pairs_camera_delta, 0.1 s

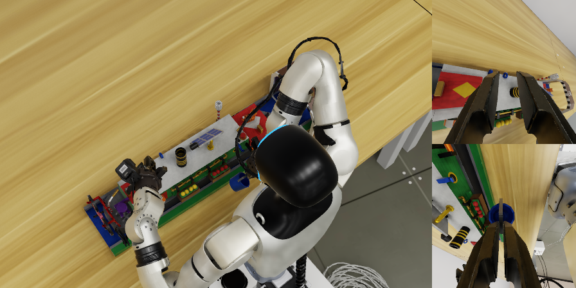R 78 71 1537, -32 41 85, 46 86 -24, 4. L -164 42 1519, -12 -53 84, 66 -67 -33, 20. Camera 1554, 0 -47 -88

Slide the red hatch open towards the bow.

R: position x=+7 y=-1 z=+14 rotation rx=+3.5 ry=+9.5 rz=-5.1 grip=-4 | L: position x=-14 y=+8 z=+8 rotation rx=-9.2 ry=-5.0 rz=+3.3 grip=-1
